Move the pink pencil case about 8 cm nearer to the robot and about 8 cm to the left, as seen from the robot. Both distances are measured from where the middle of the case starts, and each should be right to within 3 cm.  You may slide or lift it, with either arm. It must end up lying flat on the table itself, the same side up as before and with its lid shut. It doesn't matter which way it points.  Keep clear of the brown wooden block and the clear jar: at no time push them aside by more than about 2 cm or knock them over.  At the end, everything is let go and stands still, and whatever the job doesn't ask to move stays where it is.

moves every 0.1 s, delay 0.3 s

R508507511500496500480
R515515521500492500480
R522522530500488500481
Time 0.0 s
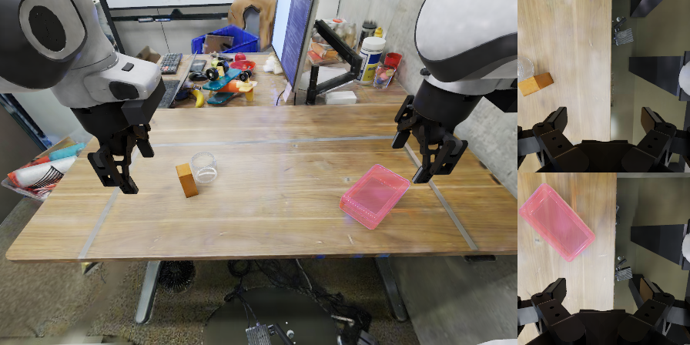C546 R566587331499600500502500400085e571500213 L444586326502600500502500400085e445501208

R528529535498486499495
R530532538497485499500
R529531539497485499500
R529530540497485498500
R529530540497485498500
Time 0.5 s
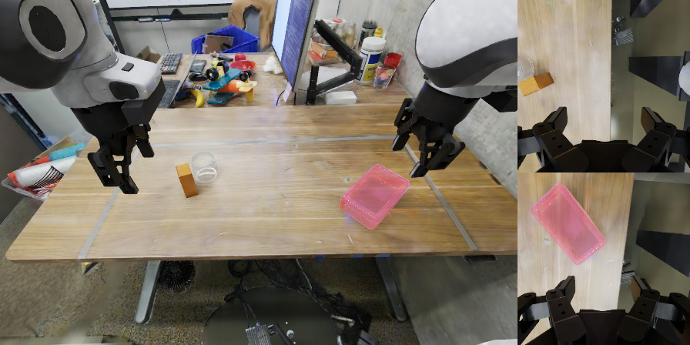C546 R571591338498600503512503401065e572498220 L444586326502600500502500400085e445501208

R528529540497485498500
R528530539498484498500
R528530540498484498500
R527531539498484498500
R526531538498485498500
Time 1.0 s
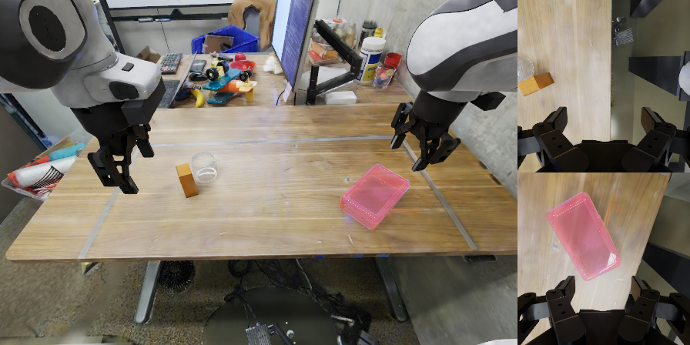C546 R580601351498600502529502404065e573494239 L444586326502600500502500400085e445501208

R525532539498485499500
R524532539498485499500
R523534539498485500500
R522535539498485501500
R521535539499485501500
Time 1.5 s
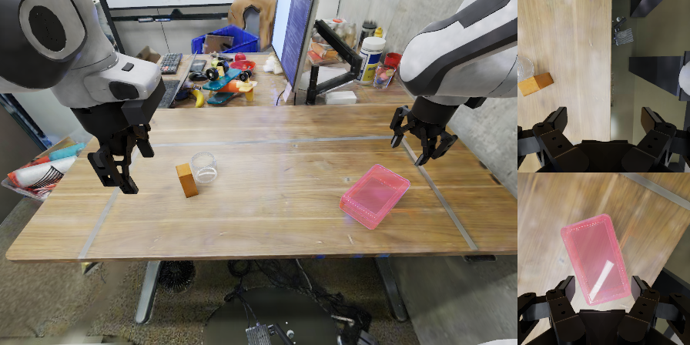C546 R590610363500600501546501411065e574494258 L444586326502600500502500400085e445501208

R522536538499486501500
R522537537499486501500
R521536534499487501500
R516529527499490501500
R512527522499494502500
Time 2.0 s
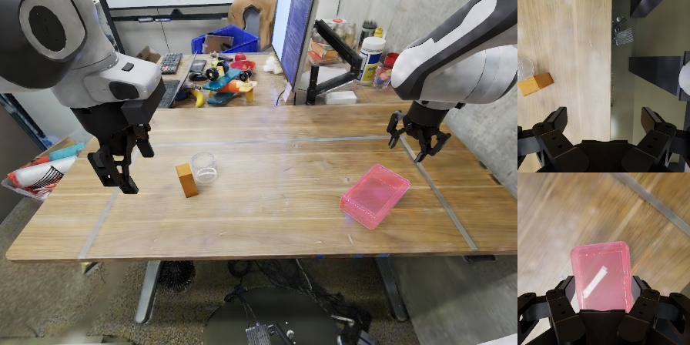C546 R598621376501600501561500421065e574498275 L444586326502600500502500400085e445501208

R508525518500497502500
R506523516
R505521514
R503519512
R502517511
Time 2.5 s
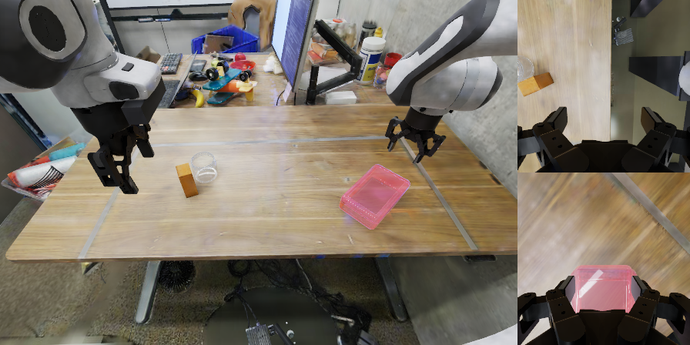C546 R603630383501600500568499427065e575504288 L444586326502600500502500400085e445501208

R502515510
R502515509
R502514509
R502514509
R501512508
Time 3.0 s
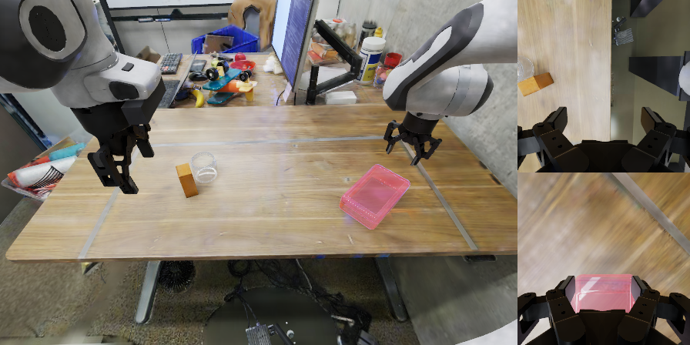C546 R605635386502600500568499427065e575507292 L444586326502600500502500400085e445501208

R500510506
R500508505
R499506505
R499506505
R499506504
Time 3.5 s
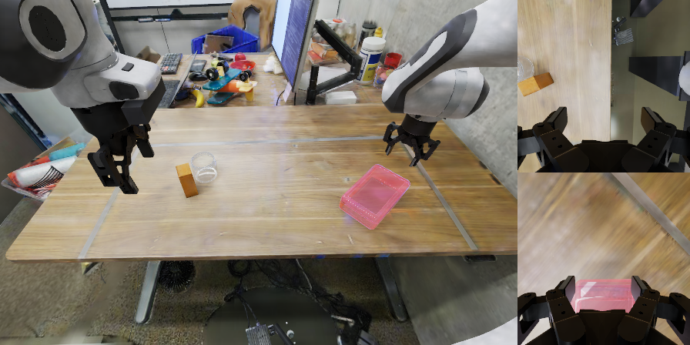C546 R606637387502600500568499427065e576508294 L444586326502600500502500400085e445501208

R500506503
R500505502
R500503502
hold
hold
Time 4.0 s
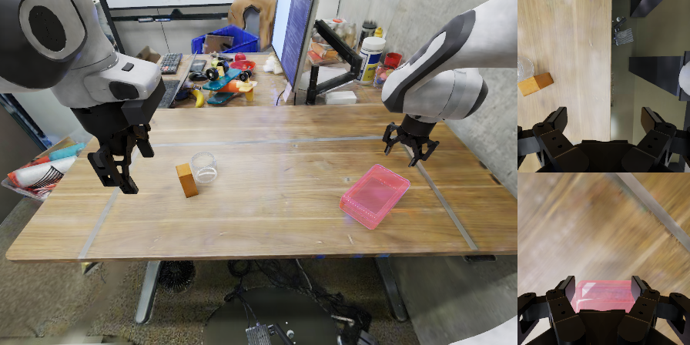C546 R606638388500600500569500427065e576509295 L444586326502600500502500400085e445501208

R500498500
R500498499
R500499498
R500499498
R500499498
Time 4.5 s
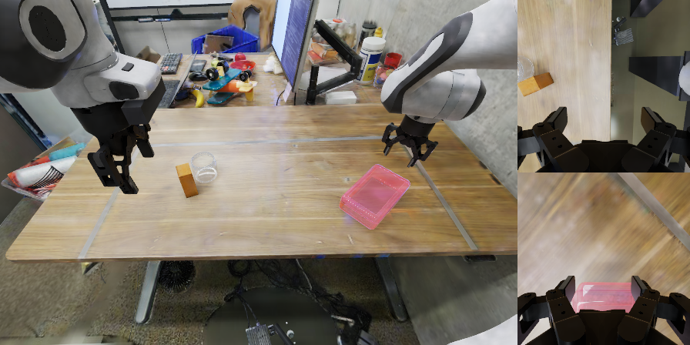C546 R606639389500600500569500428065e576510297 L444586326502600500502500400085e445501208

R500499498
R500499498
R500499498
R499514497
R498529497
R498536496
R498542496
R498542497
R493532494
R489522491
R482511484
R476504478
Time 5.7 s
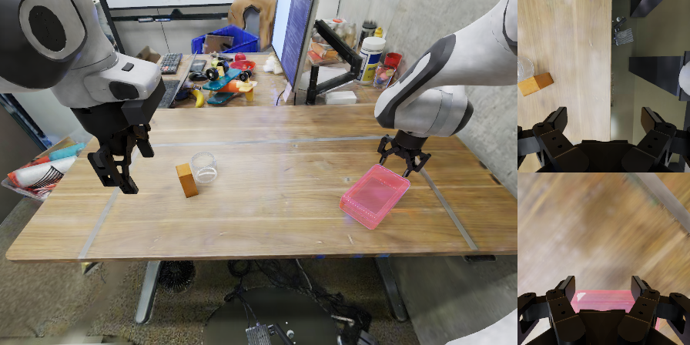C546 R605650387500600500569500427065e576513301 L444586326502600500502500400085e445501208

R473500473
R469496469
R468494467
R466495465
R469495467
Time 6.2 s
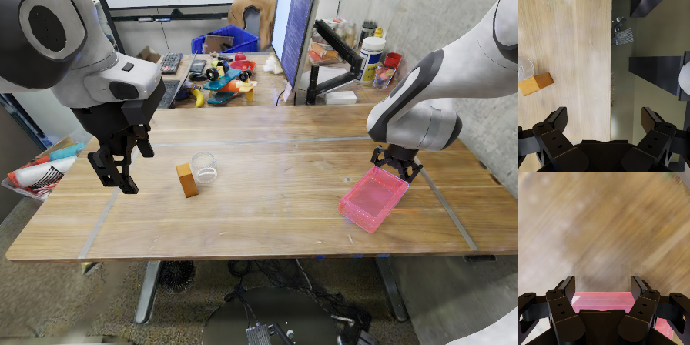C546 R600656382499600500570500429065e576514302 L444586326502600500502500400085e445501208

R472495470
R477495475
R483495482
R486495485
R487495487
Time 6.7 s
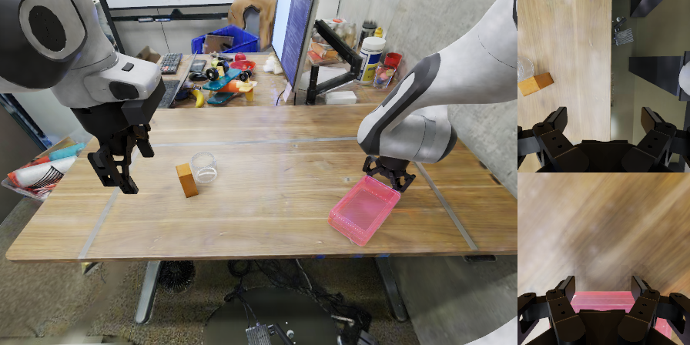C546 R590656373499600500571500429065e573509296 L444586326502600500502500400085e445501208

R487496487
R487496487
R487496487
R487496487
R487496488
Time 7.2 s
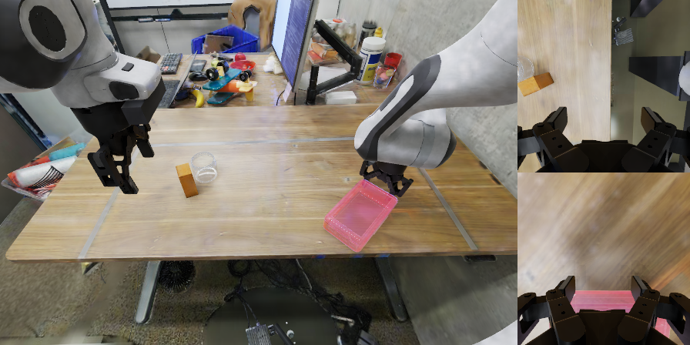C546 R587655369499600500570501429065e571507294 L444586326502600500502500400085e445501208

R489496490
R491496492
R493497494
R494497495
R495497495
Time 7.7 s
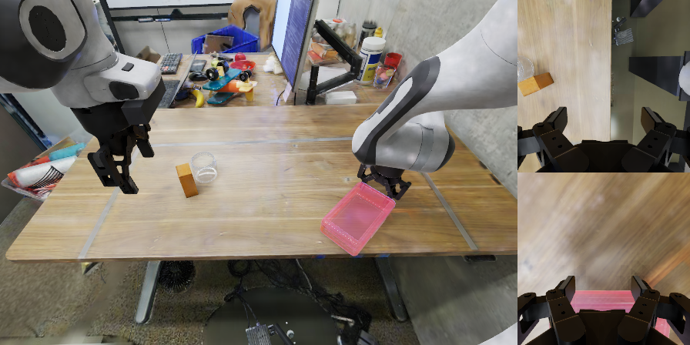C546 R585655366499600500570501429065e571506292 L444586326502600500502500400085e445501208

R497497496
R500498498
R503499499
R504500501
R504501501
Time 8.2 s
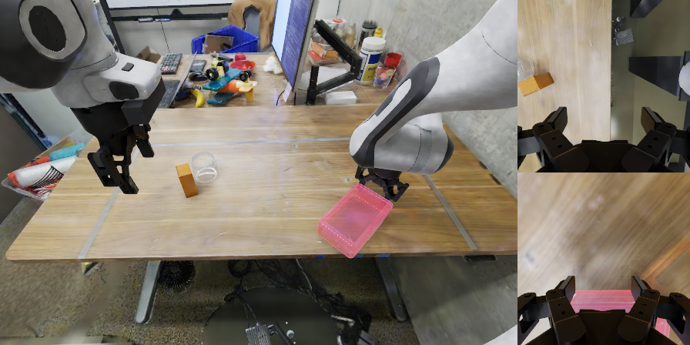C546 R583655365499600500569501427065e570506291 L444586326502600500502500400085e445501208

R503501501
R502501501
hold
hold
hold
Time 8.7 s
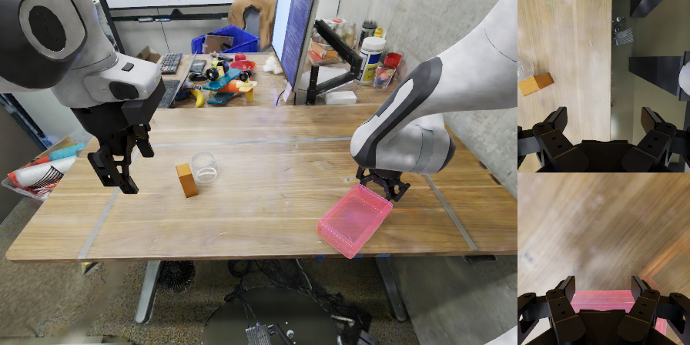C546 R583654364500600500569500427065e570505290 L444586326502600500502500400085e445501208

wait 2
R504500505
R509498509
R512482512
R513467513
R510446510498499501520
R506429506498499501520
R502420502499500501519
R499418499500501501508
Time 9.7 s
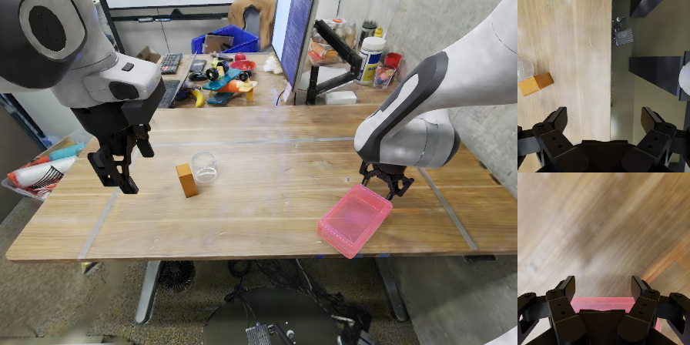C546 R586650367501600501569500428065e571504288 L444586326502600500502500400085e445501208

R497442496
R497467495
R497489495
R498502495
R498505495
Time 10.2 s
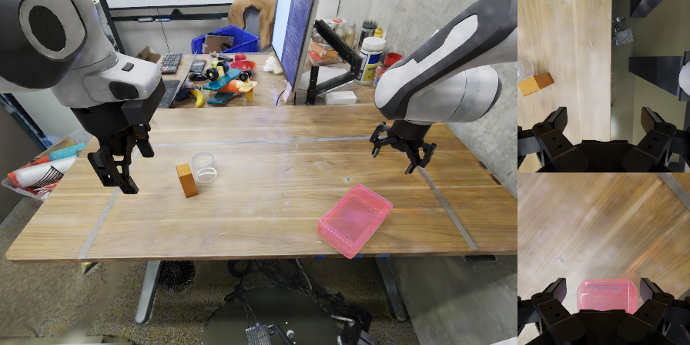C546 R588624370500600501569501428084e572497273 L444586326502600500502500400085e445501208

R499504497
hold
hold
R499499502
R499499502
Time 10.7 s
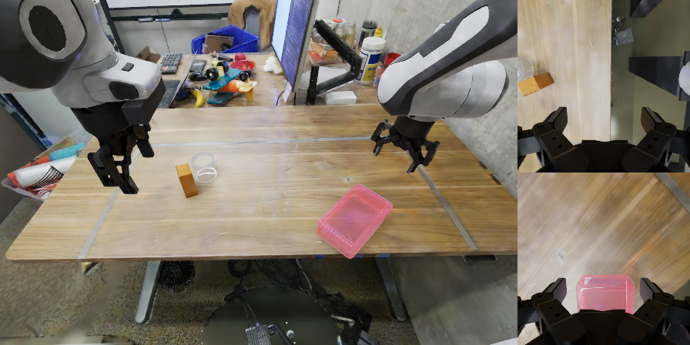C546 R587623368500600500569500428084e573496270 L444586326502600500502500400085e445501208

R499498502
R500498502
R500498502
R500499502
hold
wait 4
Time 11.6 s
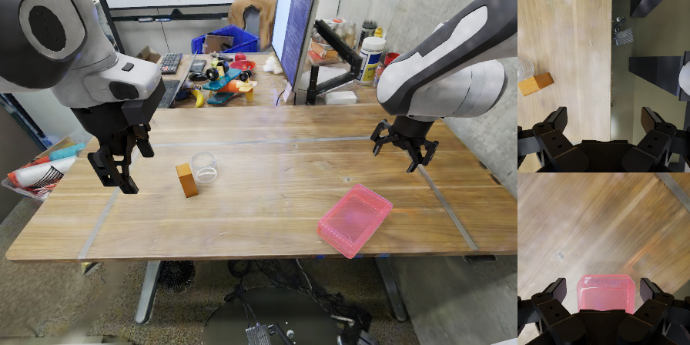C546 R587623368500600500569500428084e573496270 L444586326502600500502500400085e445501208

hold
hold
hold
hold
hold
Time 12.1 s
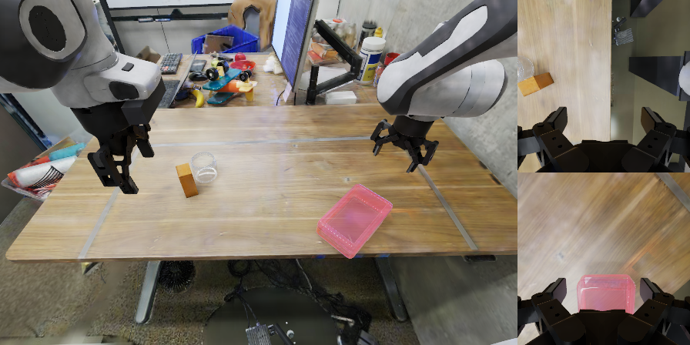C546 R587623368500600500569500428084e573496270 L444586326502600500502500400085e445501208

hold
hold
hold
hold
hold
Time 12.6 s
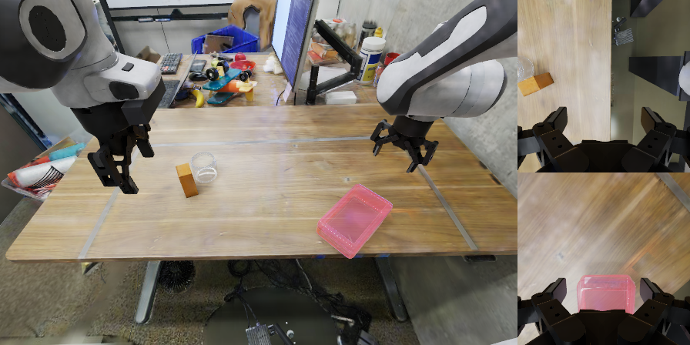C546 R587623368500600500569500428084e573496271 L444586326502600500502500400085e445501208

done
